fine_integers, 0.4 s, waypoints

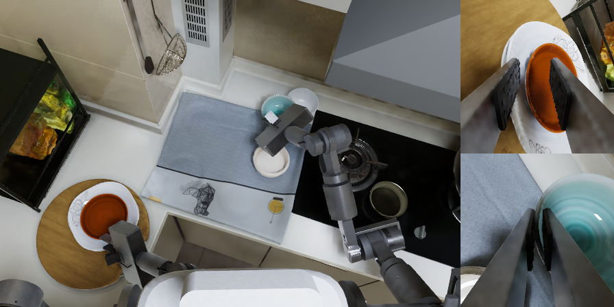R 629 -123 98, 62 27 -74, 62 -74 25, 6. L 246 354 95, 38 70 -61, 72 19 67, 25. Camera 12 32 1244, 40 -3 -92, -2 -100 2
62879,-12292,9769,-26947,-11287,-11304,587,24628,35404,9466,-14131,-23984,-13780,2494

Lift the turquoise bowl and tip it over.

62905,-12221,11670,-26836,-11284,-11396,0,24630,35415,9436,-14145,-24106,-13611,2522
